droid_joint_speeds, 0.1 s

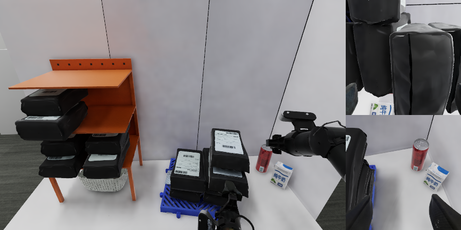R joints -11 69 -70 -1 43 0, 357 -381 340, 77 -16 -62, -20 -98 1, 55. L joints -75 140 -106 -82 -67 -28, 302 -204 177, 97 -22 -11, 10 -6 99, 99. Camera -90 -22 683, 89 -2 -45, -3 -100 -1

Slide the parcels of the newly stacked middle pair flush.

[0.00, 0.00, 0.00, 0.00, 0.00, 0.00, 0.45, 0.00, 0.00, 0.00, 0.00, 0.00, 0.00, 0.00]
